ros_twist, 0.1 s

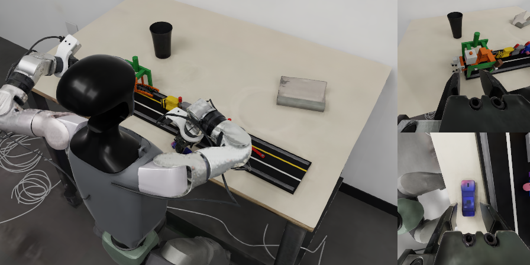R 260 9 22, 6 35 -94, 98 -20 -1, 41. L 264 368 155, 81 -14 -57, -18 -98 0, 34. Camera -354 -464 923, 56 39 -73, 57 -82 0

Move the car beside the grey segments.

right_twist: {linear: {x: -0.002, y: 0.000, z: -0.004}, angular: {x: 0.00, y: 0.00, z: 0.00}}
right_gripper: {position: 0.041}
left_twist: {linear: {x: 0.000, y: 0.000, z: 0.000}, angular: {x: 0.00, y: 0.00, z: 0.00}}
left_gripper: {position: 0.035}
